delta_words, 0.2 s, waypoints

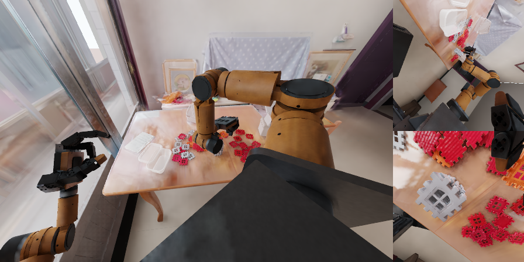R 197 627 668, 10 99 -11, -98 8 -19, 50, tips -93 -73 150, -112 -134 149, -79 -142 150, -38 -90 42, -19 -109 34. L -334 357 302, 97 -2 26, -26 -10 96, 69, tips -93 70 152, -117 143 154, -92 160 151, -37 91 42, -18 109 35. Base. Head -38 42. Camera 686, 0 66 75, 100 0 0

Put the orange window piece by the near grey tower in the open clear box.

R right 3 up 10 away 6 close 2t500500500i500500499r500500501l500500500 L right 0 close 1t500500500i500500500m500500500r500500500l500500500 B500500500 E500500
